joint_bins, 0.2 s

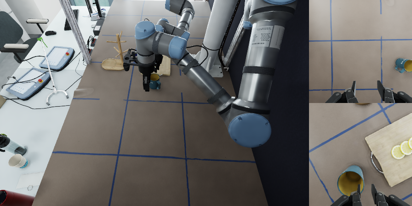R joints 22 -13 59 -95 105 104, 397 208 134, 0 0 -100, -50 -87 0, 30. L joints -76 -95 -129 -61 -134 -20, 436 547 344, 0 0 -100, -2 -100 0, 56. Camera 379 1117 999, 2 -58 -82, -100 -4 0

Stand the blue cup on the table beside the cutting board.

130 108 155 121 129 115 87 128 128 128 128 128 128 162
